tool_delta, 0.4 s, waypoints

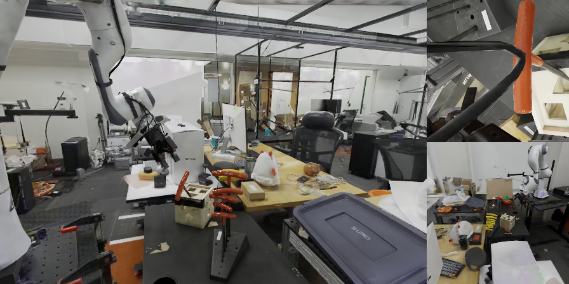R -169 267 815, 53 83 -17, -61 52 60, 86. Camera 562, 0 20 98, 100 0 0

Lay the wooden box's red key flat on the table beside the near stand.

R491497500503498501500
